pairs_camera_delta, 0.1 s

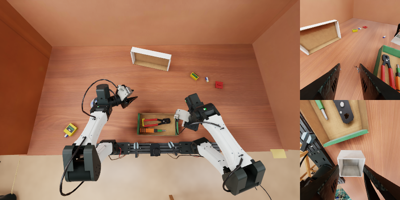R 225 130 768, 0 34 94, 34 -89 32, 51. L -95 -33 778, 78 -31 54, 51 82 -26, 44. Camera 878, 0 -30 -95

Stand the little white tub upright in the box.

R: position x=-36 y=+12 z=+0 rotation rx=-2.5 ry=-2.2 rz=-3.9 grip=-40 | L: position x=+0 y=+0 z=+0
